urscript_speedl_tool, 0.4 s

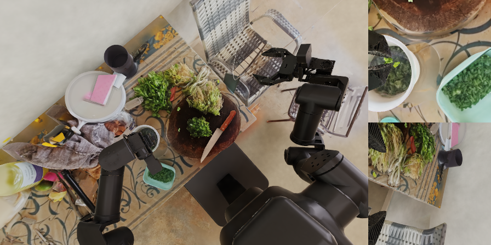R 295 751 297, -75 56 34, 43 2 90, 95. L -169 903 -40, 0 100 1, -86 1 -52, 12. Camera 1027, 0 100 6, 100 0 0

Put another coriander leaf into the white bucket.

speedl(in_tool([0.000, 0.000, 0.000, 0.00, 0.00, 0.00]), a=5) # right
rq_move(0) # right
speedl(in_tool([-0.038, 0.049, 0.110, -0.01, 0.00, -0.14]), a=5) # left
rq_move(159) # left
